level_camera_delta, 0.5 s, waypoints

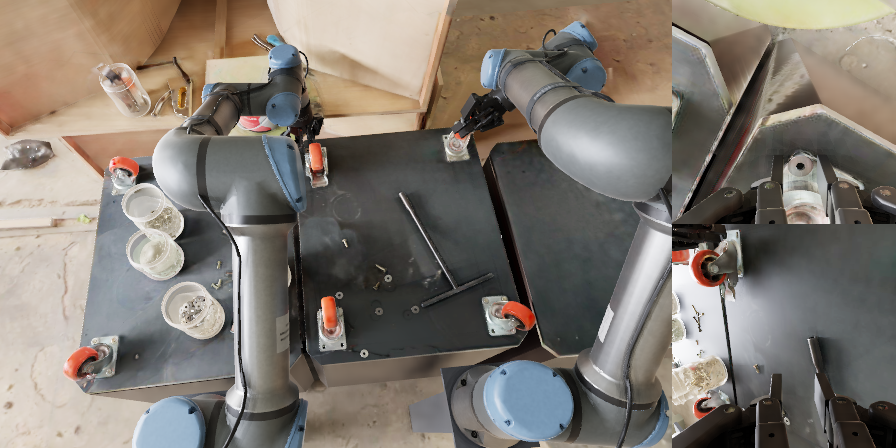R 291 874 667, -68 70 -22, 71 70 6, 24. L -105 1054 752, 9 99 -13, 81 0 58, 25. Camera 1074, -2 90 43, 100 2 0

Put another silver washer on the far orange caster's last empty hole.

R500500500500500500501 L498340504500500500501
